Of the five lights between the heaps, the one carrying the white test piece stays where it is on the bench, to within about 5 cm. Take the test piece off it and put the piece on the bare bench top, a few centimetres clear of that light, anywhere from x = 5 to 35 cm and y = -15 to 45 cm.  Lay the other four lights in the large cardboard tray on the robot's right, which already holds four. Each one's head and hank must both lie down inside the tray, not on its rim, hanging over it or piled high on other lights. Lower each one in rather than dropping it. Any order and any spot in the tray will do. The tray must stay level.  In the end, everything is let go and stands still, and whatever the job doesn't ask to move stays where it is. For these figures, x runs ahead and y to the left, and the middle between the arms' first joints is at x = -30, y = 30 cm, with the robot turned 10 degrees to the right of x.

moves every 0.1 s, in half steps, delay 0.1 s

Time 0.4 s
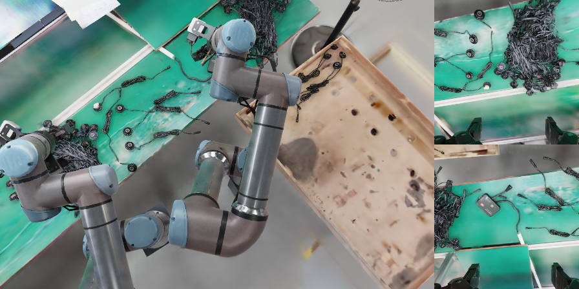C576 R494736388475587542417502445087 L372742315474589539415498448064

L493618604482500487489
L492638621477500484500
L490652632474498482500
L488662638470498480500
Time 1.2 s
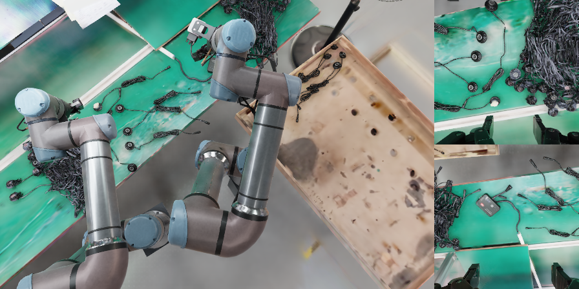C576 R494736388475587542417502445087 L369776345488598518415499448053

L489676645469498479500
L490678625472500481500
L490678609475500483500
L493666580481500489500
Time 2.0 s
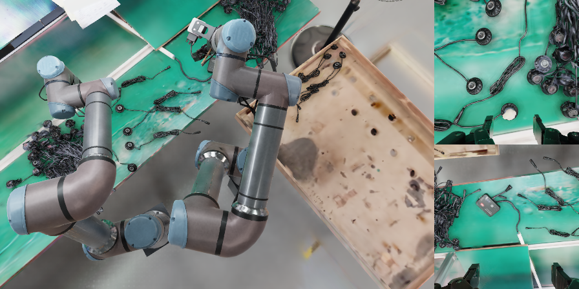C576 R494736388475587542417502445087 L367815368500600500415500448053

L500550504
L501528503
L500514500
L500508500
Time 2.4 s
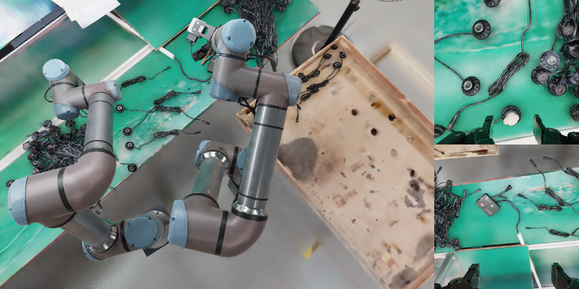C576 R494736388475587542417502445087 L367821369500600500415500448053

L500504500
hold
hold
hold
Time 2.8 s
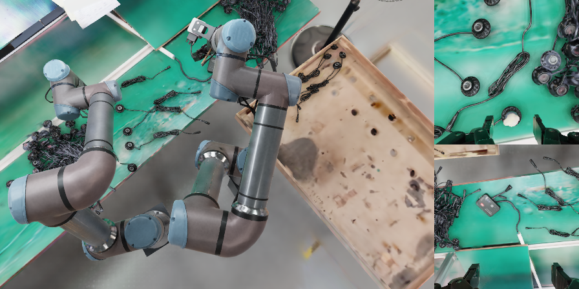C576 R494736388475587542417502445087 L367822369500600500415500448053

hold
L495516509
L490534517
L484560523
L481578528
L484586523
L487588518
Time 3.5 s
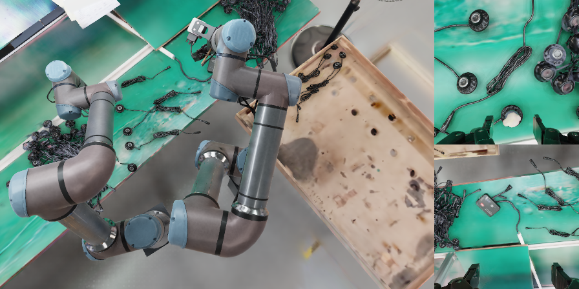C576 R494736388475587542417502445087 L366829372500600500415500448053

L490578513
L494568506
L496548502
L497530501
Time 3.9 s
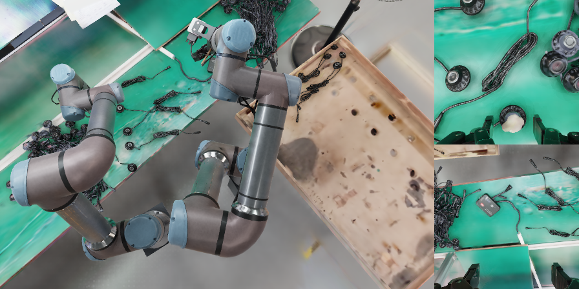C576 R494736388475587542417502445087 L365838373500600500415500448053

L500516500
L500508500
hold
hold
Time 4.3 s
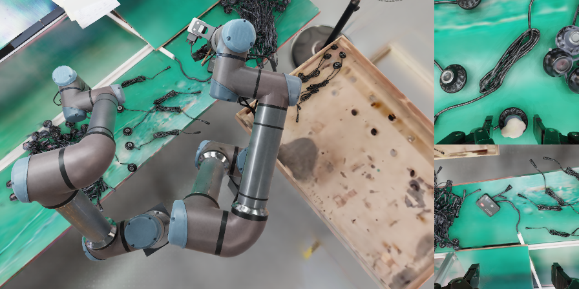C576 R494736388475587542417502445087 L365840373500600500415500448053

hold
L500498500500498500460
L500496500500498500460
L500496500500498500460
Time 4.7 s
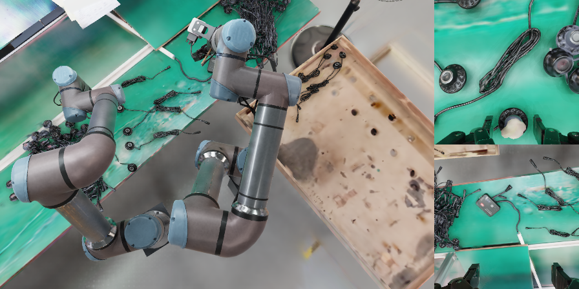C576 R494736388475587542417502445087 L365841373500600500415500447053

hold
L500484500500500500460
L499472502500500500467
L510460506500500500467
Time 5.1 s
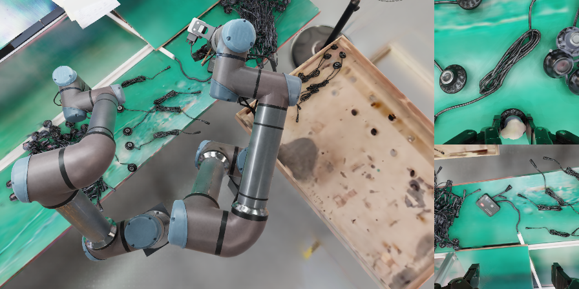C576 R494736388475587542417502445087 L365840373500600500415500447033

L520450510500500500467
L532454513
L542460516
L535472512
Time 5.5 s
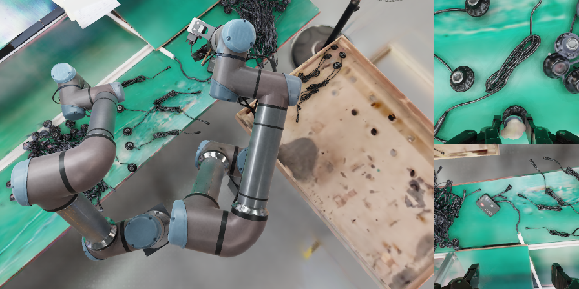C576 R494736388475587542417502445087 L367834374500600499415500447034

L526482511
L516490508
L509494505
L505496503
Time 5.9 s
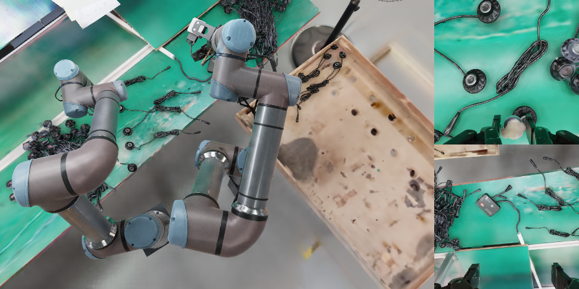C576 R494736388475587542417502445087 L370832375500600499415500447033

L503498502
hold
hold
hold
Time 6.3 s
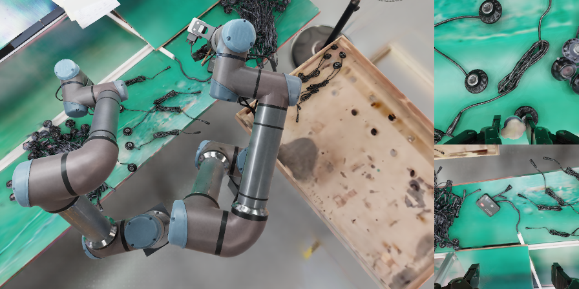C576 R494736388475587542417502445087 L371832375500600500415500447033

L515500507
L531500510
L555500517
L574502521
L596502528
L614502532
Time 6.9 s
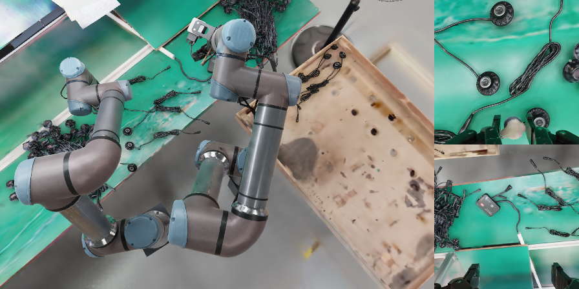C576 R494736388475587542417502445087 L378832377500600500415500447033

L625502536
L636502538
L639502540
L642502540
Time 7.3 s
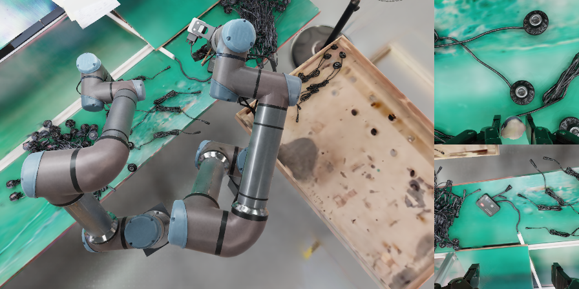C576 R494736388475587542417502445087 L393832382500600500415500447033

L631518538
L619534535
L589554526
L561568519
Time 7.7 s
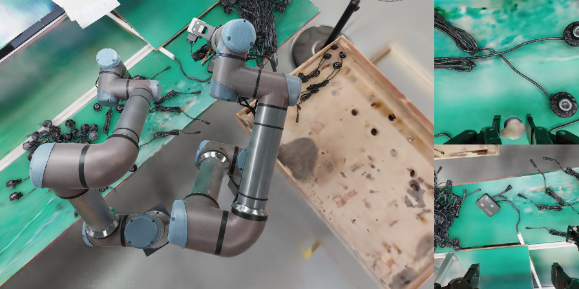C576 R494736388475587542417502445087 L408834387500600500415500447033

L536566510
L520564503
L510546499
L504532498
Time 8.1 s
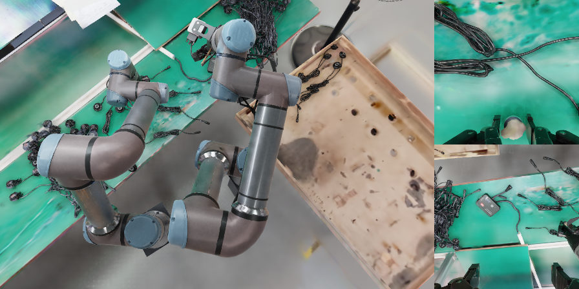C576 R494736388475587542417502445087 L413841388500600500415500447033

L502520497
L499512497
L499508497
L499506497
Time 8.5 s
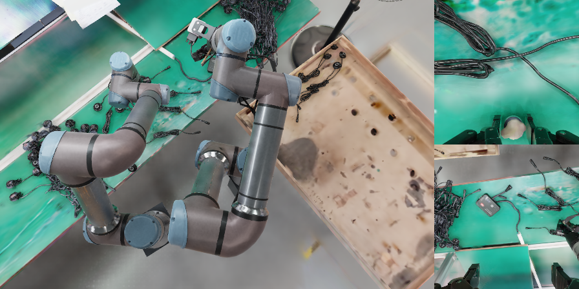C576 R494736388475587542417502445087 L413843388500600500415500447033

L499504497
hold
hold
hold
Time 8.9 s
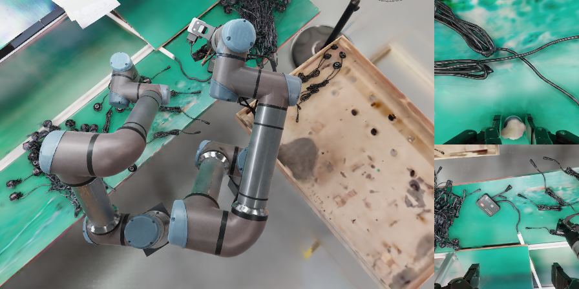C576 R494736388475587542417502445087 L413844388500600500415500447033

R500500500500500500460 L500498500500500500523
R500500500500500500460 L500496500500500500523
R500500500500500500460 L500496500500500500523
L500496500500500500523
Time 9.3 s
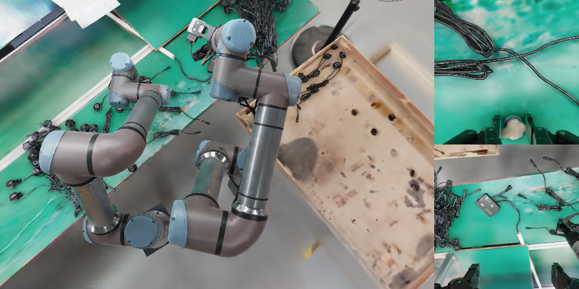C576 R494736388475587542417502445075 L413844388500600499415500447033

R500500500500500500473 L499476502500500500523
R500500500500500500488 L499456502500500500508
L501424503
L501396503
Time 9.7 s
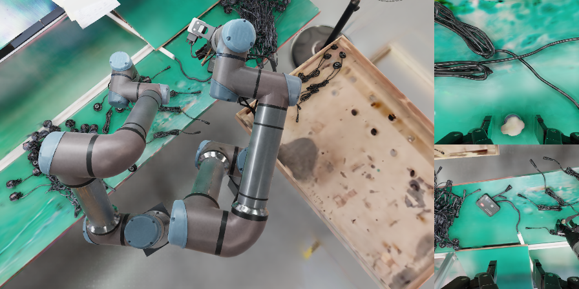C576 R494736388475587542417502445048 L413841388500600499415500447056

L497362501
L495332497
L479308478
L463292461
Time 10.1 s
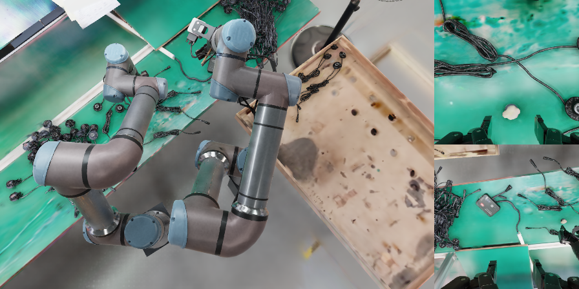C576 R494736388475587542417502445048 L413824388500600499415500447056

R494514491497508501500 L431306425
R485530482496514502500 L405324398
R474554466492528505500 L377364367
R465574453490540505500 L359398346
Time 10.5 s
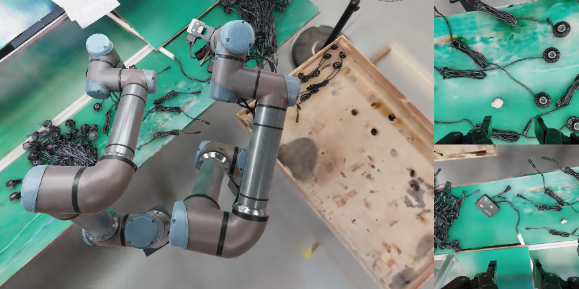C576 R493738386476587542414501448048 L404801379500600499415500447056

R455598440484558507500 L347432332
R447614430480572509500 L341454323
R444624423477584512500 L337468319
R443628421476592513500 L335474317
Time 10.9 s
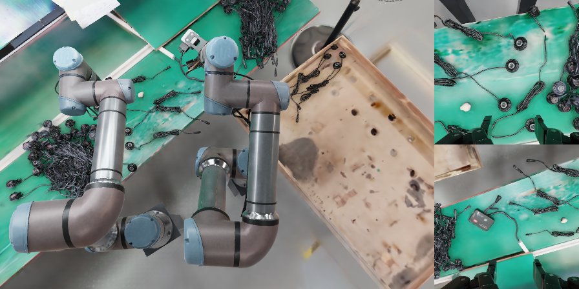C576 R487750379483590541404495471048 L385792359500600499415500447056

R443626421474596512500 L336478316
R445624422474598512500 L336478316
R445622425474600512500 L336480316
R445620425474600512500 L334480315
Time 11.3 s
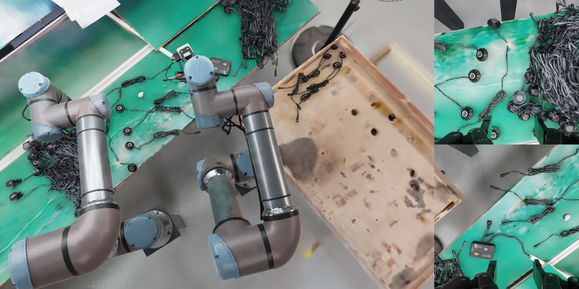C576 R480765369493593535401489512048 L365789337500600499415500447056

R445618425474600512500 L334480315
R445618425473600514500 L334480315
R445620425473600514500 L338480320
R444622423471600513500 L342478324
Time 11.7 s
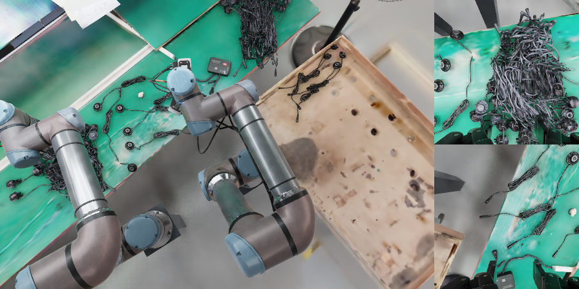C576 R473780361500597525416487552048 L345787315500600499415500447056

R441626424471600513500 L358478341
R439632423471600513500 L370482355
R437640427472598511500 L391486380
R435646430472596511500 L409488400
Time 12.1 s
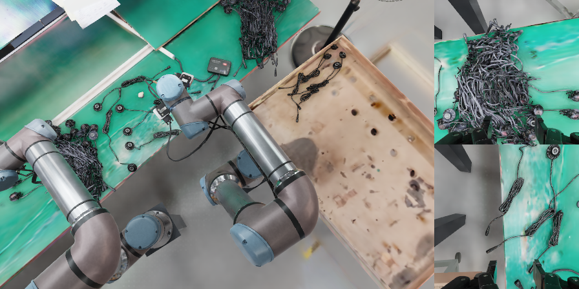C576 R466795352503599513445491583048 L328784296500600499415500447056

R437642438476584509500 L437492431
R441636447479572508500 L459496456
R449618460487550506500 L477498477
R458602470491532504500 L488500488
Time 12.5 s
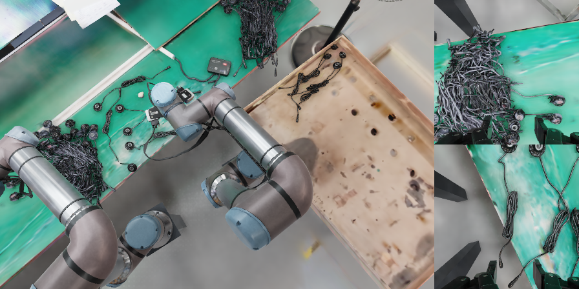C576 R459812345501600502477498597048 L321783288500600499415500447056

R471572478496516502500 L494500494
R482546487497508501500 L495502497
R491526492
R496514495
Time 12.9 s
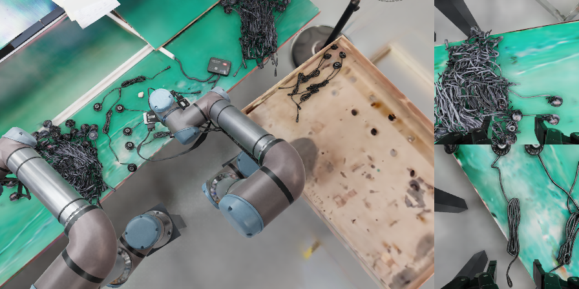C576 R455820343500600500484500599048 L320784287500600499415500447056

R498508496
R499504497
hold
hold
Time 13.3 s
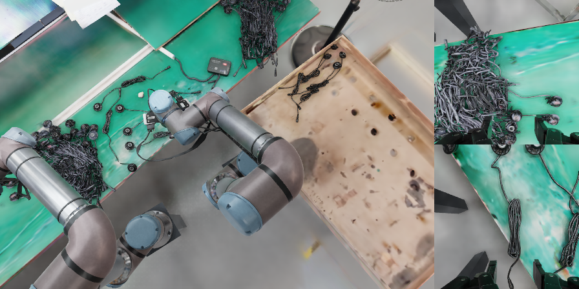C576 R455821342500600500484500599048 L320784287500600499415500447056

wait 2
R484512500
R468524499
R447542498
R433558499501498503500
R434576500
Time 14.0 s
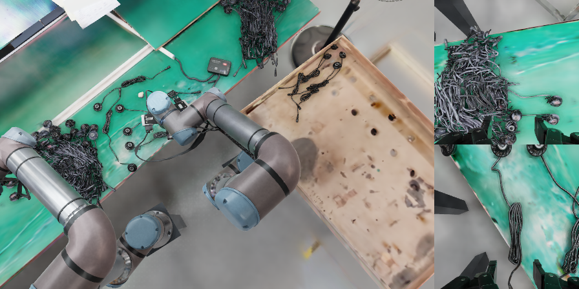C576 R451824342501600500484500599048 L320784287500600499415500447056

R442590500
R460592501
R477590500
R488578500
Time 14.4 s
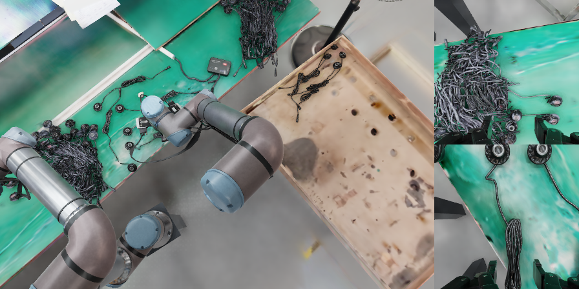C576 R445835342500600500483500599048 L320784287500600499415500447056

R494564499
R498544499
R498528499
R500514500
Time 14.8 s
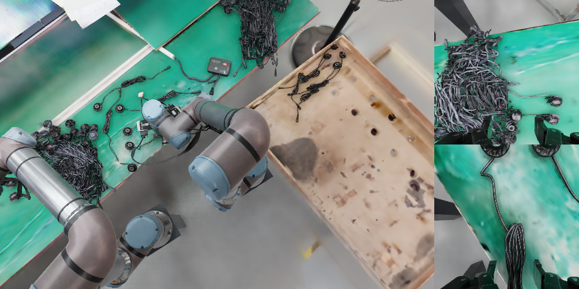C576 R444842342499600500483500599048 L320784287500600499415500447056

R500506500
hold
hold
R500500500500500500460
